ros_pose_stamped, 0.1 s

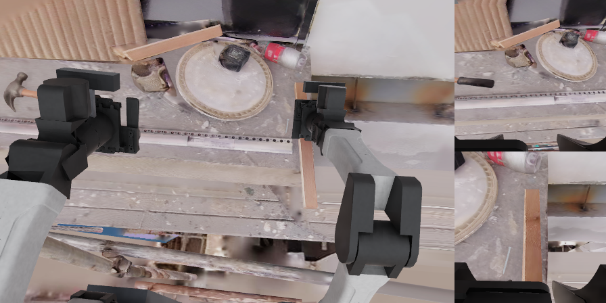R 500 -216 45, 68 3 -73, 4 -100 0, 57. L 340 217 240, 76 -3 -65, -4 -100 0, 74. Camera 24 -22 813, 46 2 -89, 8 -100 1
right_pose: {position: {x: 0.5003, y: -0.2160, z: 0.0454}, orientation: {x: -0.930, y: -0.019, z: -0.367, w: 0.008}}
right_gripper: {position: 0.0571}
left_pose: {position: {x: 0.3401, y: 0.2167, z: 0.2398}, orientation: {x: 0.907, y: -0.019, z: 0.420, w: 0.010}}
left_gripper: {position: 0.0739}

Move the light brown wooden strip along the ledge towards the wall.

right_pose: {position: {x: 0.5090, y: -0.2140, z: 0.0352}, orientation: {x: -0.927, y: -0.019, z: -0.374, w: 0.008}}
right_gripper: {position: 0.0569}
left_pose: {position: {x: 0.3401, y: 0.2167, z: 0.2397}, orientation: {x: 0.907, y: -0.019, z: 0.420, w: 0.010}}
